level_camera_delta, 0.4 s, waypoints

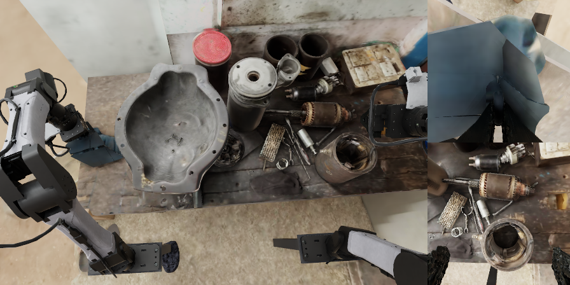R 392 554 253, -5 89 46, 100 3 6, 94. L -403 788 309, 7 100 2, -50 2 86, 9. Camera 872, 1 94 33, 100 -1 0

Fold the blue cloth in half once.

L500525517494497503491
